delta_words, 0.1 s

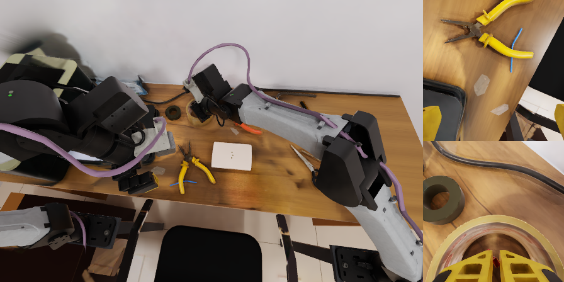R -73 505 377, -48 72 50, 72 0 70, 5. L -171 400 140, 24 97 7, 32 -1 -95, 94. Camera 552, -5 90 43, 100 5 0

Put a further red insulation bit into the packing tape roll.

R left 1 up 6 away 2 tipaway 1 close 5 L right 0 open 1
